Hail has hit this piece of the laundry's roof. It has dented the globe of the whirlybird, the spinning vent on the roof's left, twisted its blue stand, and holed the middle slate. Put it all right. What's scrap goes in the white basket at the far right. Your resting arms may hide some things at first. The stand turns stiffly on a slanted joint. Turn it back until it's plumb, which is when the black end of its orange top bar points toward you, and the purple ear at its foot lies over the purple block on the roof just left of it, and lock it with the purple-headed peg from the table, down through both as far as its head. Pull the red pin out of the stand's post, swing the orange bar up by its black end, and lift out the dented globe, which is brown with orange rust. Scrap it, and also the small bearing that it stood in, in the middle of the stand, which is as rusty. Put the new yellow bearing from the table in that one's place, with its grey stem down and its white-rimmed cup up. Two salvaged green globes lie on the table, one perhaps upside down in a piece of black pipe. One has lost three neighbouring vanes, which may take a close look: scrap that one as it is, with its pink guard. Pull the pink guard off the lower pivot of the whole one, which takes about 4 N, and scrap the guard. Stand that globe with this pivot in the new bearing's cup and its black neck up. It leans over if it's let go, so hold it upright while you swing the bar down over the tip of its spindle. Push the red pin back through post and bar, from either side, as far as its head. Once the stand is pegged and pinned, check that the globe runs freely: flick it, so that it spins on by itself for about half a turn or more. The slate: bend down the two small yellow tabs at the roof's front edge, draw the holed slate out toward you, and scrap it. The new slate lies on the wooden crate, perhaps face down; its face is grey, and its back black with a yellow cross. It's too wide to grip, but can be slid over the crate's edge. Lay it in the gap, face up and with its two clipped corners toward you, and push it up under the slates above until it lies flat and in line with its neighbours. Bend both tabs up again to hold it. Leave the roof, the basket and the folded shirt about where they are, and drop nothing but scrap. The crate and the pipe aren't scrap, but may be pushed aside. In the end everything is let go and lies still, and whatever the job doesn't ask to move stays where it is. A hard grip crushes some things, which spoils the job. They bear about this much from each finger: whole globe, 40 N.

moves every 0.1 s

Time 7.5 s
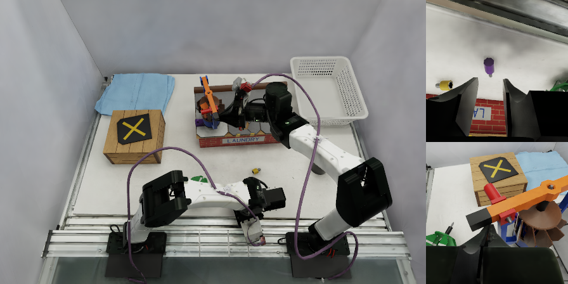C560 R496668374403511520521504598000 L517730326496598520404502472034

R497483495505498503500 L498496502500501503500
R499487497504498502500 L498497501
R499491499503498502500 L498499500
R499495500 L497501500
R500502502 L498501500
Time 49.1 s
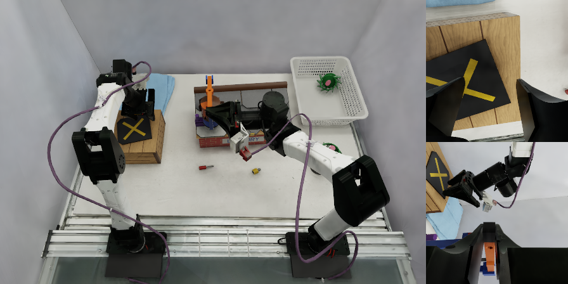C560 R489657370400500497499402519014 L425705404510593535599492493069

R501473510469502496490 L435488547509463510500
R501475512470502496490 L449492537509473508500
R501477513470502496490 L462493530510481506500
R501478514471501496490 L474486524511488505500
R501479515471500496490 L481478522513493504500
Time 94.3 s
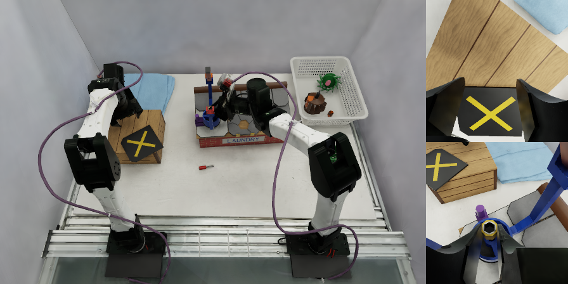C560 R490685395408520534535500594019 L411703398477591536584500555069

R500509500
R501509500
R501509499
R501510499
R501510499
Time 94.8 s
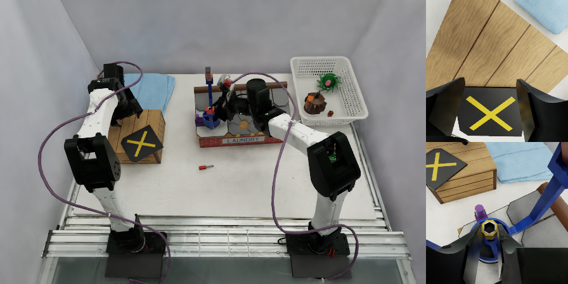C560 R490686395408520534535500594019 L411703398477591536584500555069

R501509499
R501510499
R501511499
R501510499
R500507499
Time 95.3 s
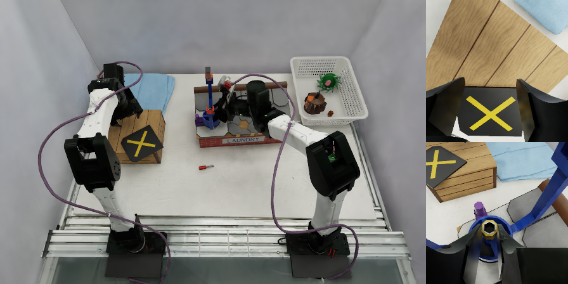C560 R490687395408520534535500594019 L411703398477591536584500555069

R500506499
R500506499
R500506499
R500506499
R500506499
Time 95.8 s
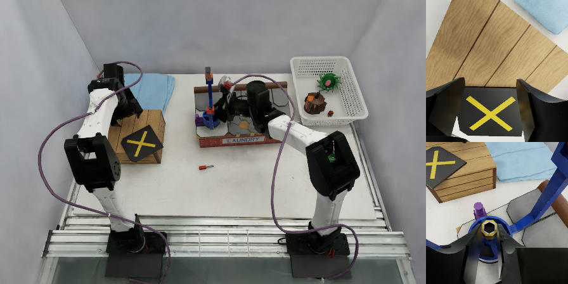C560 R490687395408519534535500594019 L411703398477591536584500555069

R500506499
R500506499
R500506499
R500506499
R500506499
R500506499
R501506499
R501506499
R501505499
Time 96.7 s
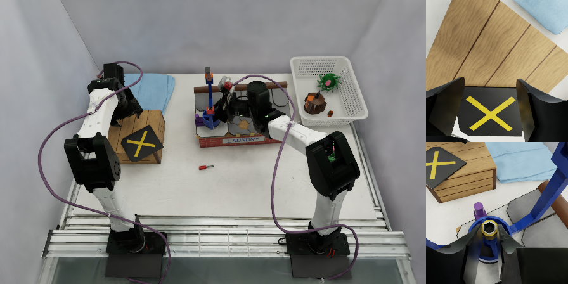C560 R490687395408519534535499594019 L411703398477591536584500555069

R500505499
R500505499
R500505499
R501500499499500500490
R501494500500500500490
R501494500
R500494500
R503494499499501500490
R506494499497501499490
R505494499
R505494498
R504491499
R504489500
R504489500
R504489500
R503489499
R503490499
R503489499
R504489500
R503490499
R503489500
R502493500
R501497500501501501490
R500501500
R499506499500500501490
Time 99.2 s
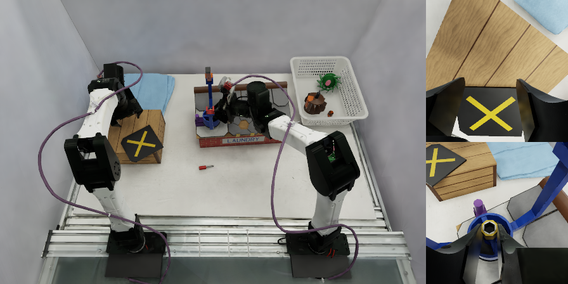C560 R490689395408520534535501594019 L411703398477591536584500555069

R499512498498500500490
R500518497497500499490
R501527495494501497490
R503534493491501496490
R504539491489501494490
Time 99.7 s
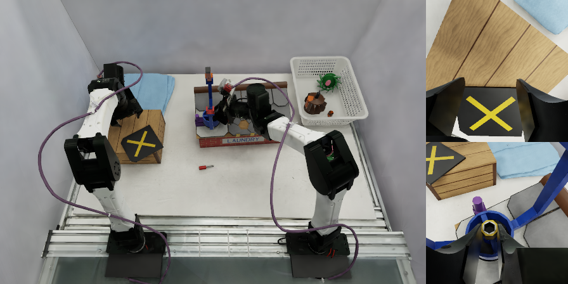C560 R490691395408520534535501594019 L411703398477591536584500555069

R505547489486501493490
R505546489486501493490
R505546489486501493490
R502530493491500495490
R500515496496500498490
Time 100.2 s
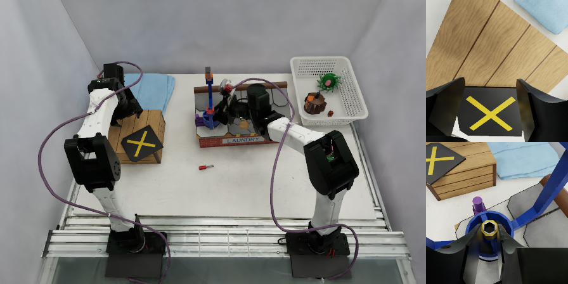C560 R490691395408519534535500594019 L411703398477591536584500555069

R499508498498500499490
R498500499500500500490
R498501499
R498501499
R498501499
R498501499
R498501499
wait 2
R500500500
hold
R500500500500500500519
R500500500500500500519
R500499500500500500517
R500496500
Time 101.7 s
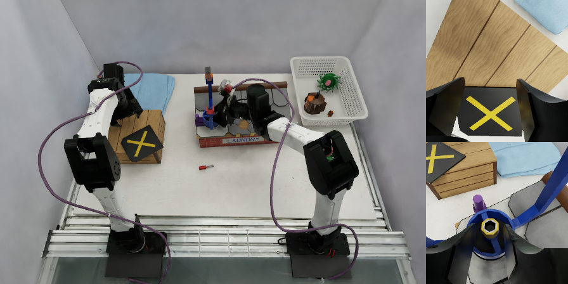C560 R490692395408520534535501594037 L411703398477591536584500555069

R500496500
R500496500
R500496500
R512495496
R524493492501499500500
R539493491501500499500
R551494491500502497500
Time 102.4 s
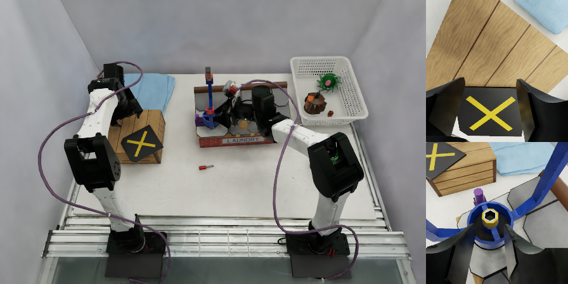C560 R496691394409520535536501593037 L411703398477591536584500555069

R568496499499506494505
R579496504499509492500
R584489503501510492500
R585482500504510493500
R584481491504510493500
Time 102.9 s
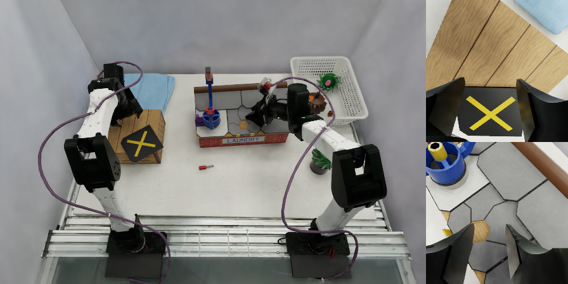C560 R530693397420532551554502584042 L411703398477591536584500555069

R582484485502509493500
R580488476500510494500
R579490470499510494500
R575493460498510495500
R571493455498510495500
